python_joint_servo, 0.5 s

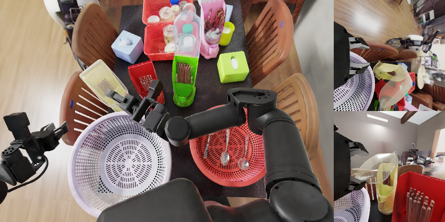R joints 125 -149 -92 -118 -143 -46 -13, 488 96 301, 73 64 -24, -18 -16 -97, 69. L joints -18 95 -26 -127 102 29 24, 452 323 301, 68 -18 -71, -26 -97 0, 47. Camera 131 -68 937, 34 -2 -94, -32 -94 -10
right.servo_j([2.176, -2.605, -1.610, -2.060, -2.493, -0.796, -0.234])
right.gripper.move(0.069)
left.servo_j([-0.315, 1.652, -0.458, -2.216, 1.779, 0.509, 0.415])
left.gripper.move(0.047)

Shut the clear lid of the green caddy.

right.servo_j([2.281, -2.565, -1.566, -1.975, -2.483, -0.724, -0.085])
right.gripper.move(0.080)
left.gripper.move(0.046)
